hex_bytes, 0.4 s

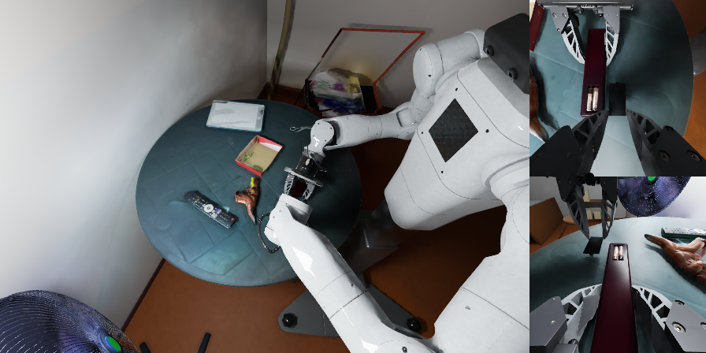R 109 742 413, -39 61 -69, -87 -1 49, 47. L 94 709 290, 18 93 33, 87 1 -49, 27. Camera 753, 0 82 57, 100 0 0

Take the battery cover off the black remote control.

8018027FE8008008008A578D86F9247FF7FD7F8B40
